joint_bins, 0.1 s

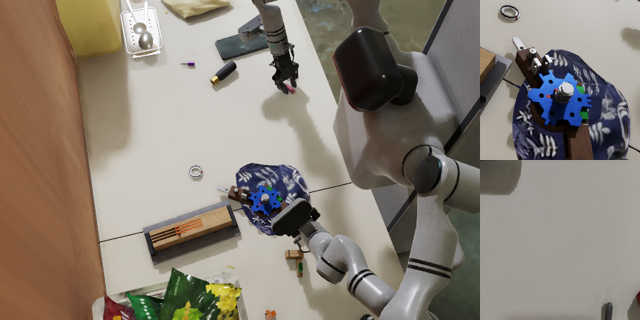R joints -119 -69 -64 -85 -122 40 -38, 96 -351 17, -19 32 -93, -86 -51 0, 31. L joints -29 -68 155 110 94 27 -163, 188 83 81, 0 -61 -79, -86 -40 31, 37. Camera 436 542 1385, -9 -44 -89, -98 21 0

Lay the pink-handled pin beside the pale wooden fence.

128 127 128 128 128 127 129 65 128 128 128 128 128 128 128 154
